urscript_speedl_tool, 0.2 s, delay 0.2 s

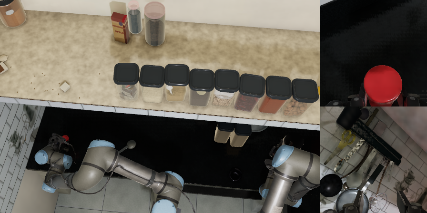R 688 1776 705, 38 -23 90, 71 -56 -44, 50. L -607 2071 837, 18 74 64, 87 18 -45, 43. Camera 2228, 0 89 46, 100 0 0

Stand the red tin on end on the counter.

speedl(in_tool([0.000, 0.000, 0.000, 0.00, 0.00, 0.00]), a=5) # right
rq_move(108) # right
speedl(in_tool([-0.029, 0.103, 0.117, -0.15, 0.10, -0.20]), a=5) # left
rq_move(246) # left
